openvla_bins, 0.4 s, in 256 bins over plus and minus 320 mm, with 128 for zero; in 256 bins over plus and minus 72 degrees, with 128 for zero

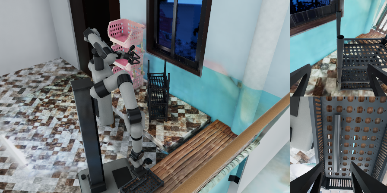R -42 535 1686, 1 80 60, 69 43 -58, 41. L -53 -316 2203, 94 27 21, 3 56 -83, 89. Camera 1482, 0 -83 -56

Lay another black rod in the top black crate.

128 128 128 128 128 128 118 128 128 128 128 128 128 252
